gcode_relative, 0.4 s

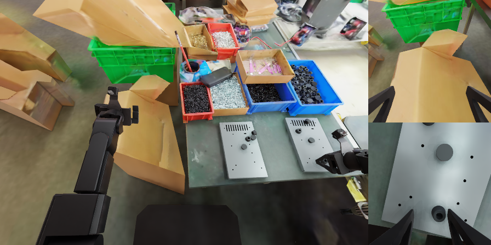R 414 -505 40, 33 10 -94, 26 -96 -1, 48. L 600 269 111, 83 9 -54, 3 -99 -12, 99. Base. Camera 218 26 636, 52 0 -86, 0 -100 1

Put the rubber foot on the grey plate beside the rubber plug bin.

T1 G91 G1 X-4.8 Y-5.8 Z-10.1 A-0.4 B0.5 C-0.3 S48.4
